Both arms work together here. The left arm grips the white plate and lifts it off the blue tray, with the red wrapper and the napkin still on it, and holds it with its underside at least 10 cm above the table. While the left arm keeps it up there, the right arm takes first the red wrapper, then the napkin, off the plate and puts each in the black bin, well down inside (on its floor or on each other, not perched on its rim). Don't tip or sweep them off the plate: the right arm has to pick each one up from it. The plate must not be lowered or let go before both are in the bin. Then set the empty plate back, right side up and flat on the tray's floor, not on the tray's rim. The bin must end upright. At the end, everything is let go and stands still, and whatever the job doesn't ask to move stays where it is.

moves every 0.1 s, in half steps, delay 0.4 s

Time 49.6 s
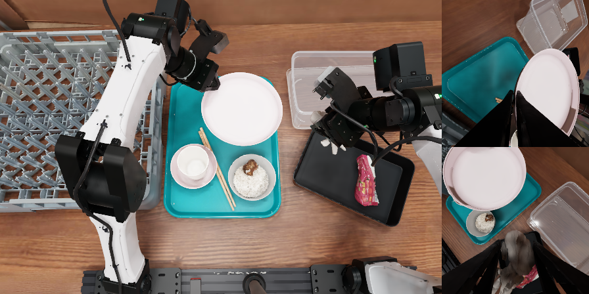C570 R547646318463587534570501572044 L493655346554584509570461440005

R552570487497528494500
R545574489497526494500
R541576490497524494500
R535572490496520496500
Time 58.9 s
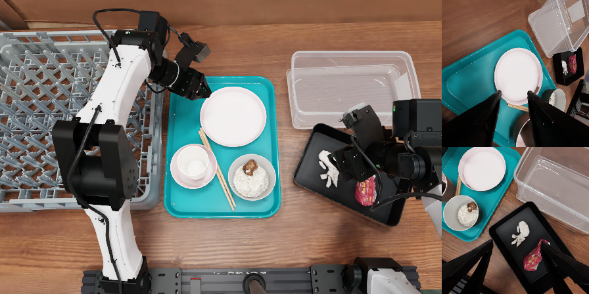C570 R561657305479589540589500546067 L484665349561579508567454442042

L493512484
L493512484
L494512486
L493510487
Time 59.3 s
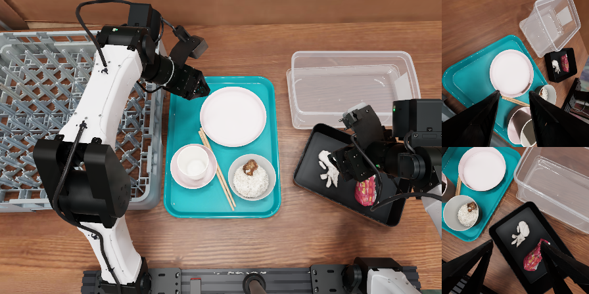C570 R561657305479589540589500546067 L483657345561579511567456440045

L493510487
L493510487
L493510487
L493510487
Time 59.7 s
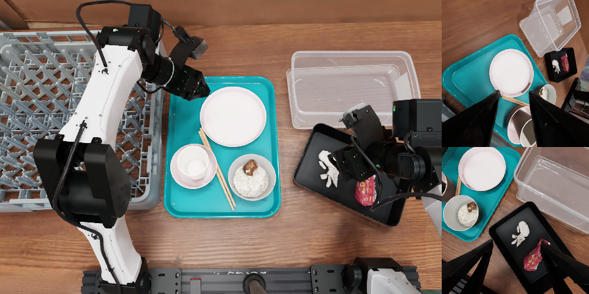C570 R561657305479589540589500546067 L483657345561579510567456440045

L493510487
L493510487
L493504490
L494502492
L493502493
L494502492
L494502492
L494502492
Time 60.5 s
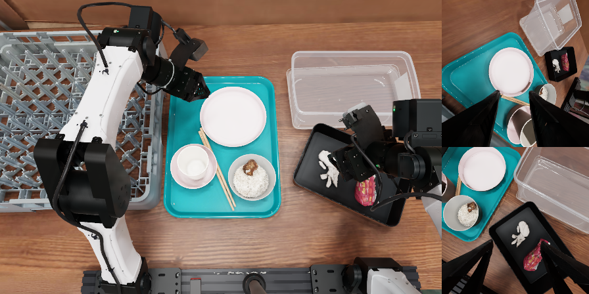C570 R561657305479589540589500546067 L483658345561579509567455441045

L494502492
L494502492
L494500494
L496494499
L497492500
L497492500
L497492500
L497492500
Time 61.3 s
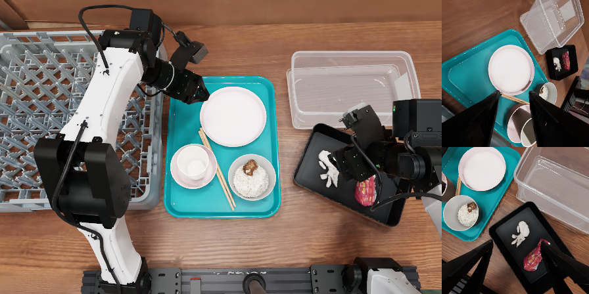C570 R561657305479589540589500546067 L483660344560580508567455441045

L497492500
L497494500
hold
hold
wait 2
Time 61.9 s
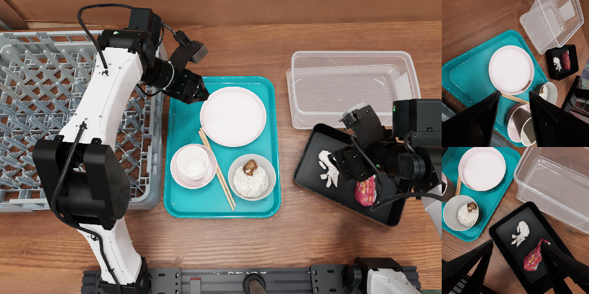C570 R561657305479589540589500546067 L483659344560580509567456440045

hold
hold
hold
hold
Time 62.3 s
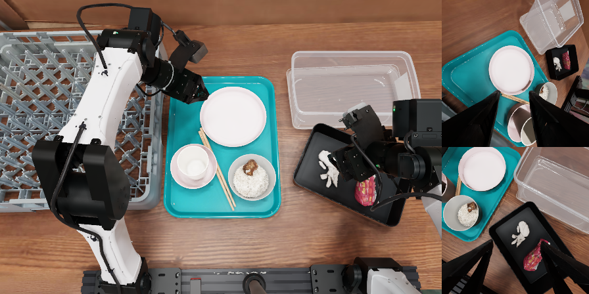C570 R561657305479589540589500546067 L483659344560580509567457440045

done
